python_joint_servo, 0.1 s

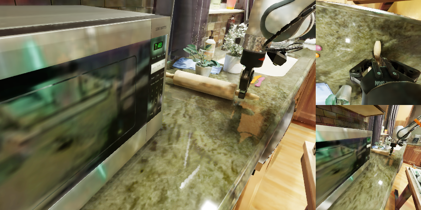R joints -4 -10 -21 -150 -3 140 -18, 388 -175 32, 0 2 -100, 8 100 2, 20. Camera 373 636 349, 36 -81 -46, -90 -44 7
arm.servo_j([-0.068, -0.178, -0.372, -2.609, -0.061, 2.450, -0.313])
arm.gripper.move(0.020)

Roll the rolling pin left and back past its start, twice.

arm.servo_j([-0.060, -0.187, -0.336, -2.599, -0.084, 2.419, -0.254])
arm.gripper.move(0.000)
